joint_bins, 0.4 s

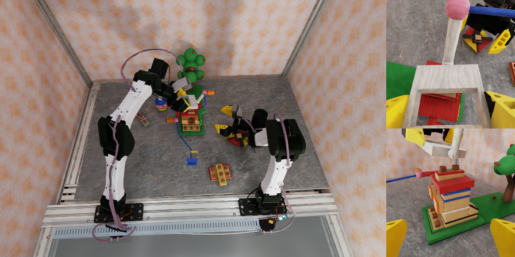R joints -1 110 37 67 -67 -5, 380 -156 125, 40 92 -4, 92 -40 -1, 92. L joints -20 126 127 -63 41 43, 429 6 207, 6 -74 -67, -97 -19 12, 78. Camera -175 4 956, 52 -3 -85, -5 -100 0

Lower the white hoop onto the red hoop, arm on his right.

128 128 128 128 128 128 253 129 135 119 143 143 150 101
